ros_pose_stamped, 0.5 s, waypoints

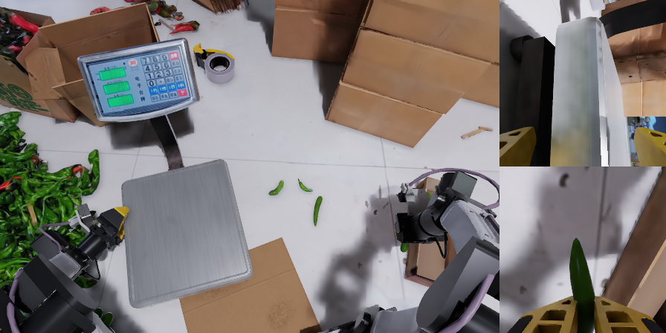R 187 -393 112, 9 -6 -99, -27 -96 3, 9. L 448 295 82, 62 -75 -23, -2 -31 95, 68. Camera 97 23 896, 44 -11 -89, -28 -96 -2
right_pose: {position: {x: 0.1866, y: -0.3932, z: 0.1118}, orientation: {x: 0.989, y: -0.137, z: 0.049, w: 0.022}}
right_gripper: {position: 0.0088}
left_pose: {position: {x: 0.4477, y: 0.2951, z: 0.0818}, orientation: {x: 0.761, y: 0.186, z: 0.274, w: 0.558}}
left_gripper: {position: 0.0681}

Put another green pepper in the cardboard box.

right_pose: {position: {x: 0.1478, y: -0.4696, z: 0.1116}, orientation: {x: 0.978, y: -0.200, z: 0.059, w: 0.009}}
right_gripper: {position: 0.0072}
left_gripper: {position: 0.0678}
